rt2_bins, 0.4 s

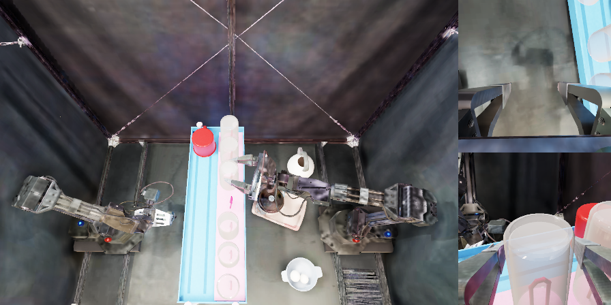R 125 2 384, 26 96 -5, 97 -26 1, 62. L 44 273 83, 36 -28 -89, -17 -96 23, 62. Camera -208 -7 1213, 43 2 -90, 1 -100 -1

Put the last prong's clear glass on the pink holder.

0 119 93 140 128 128 128 0 128 128 128 128 128 128 2
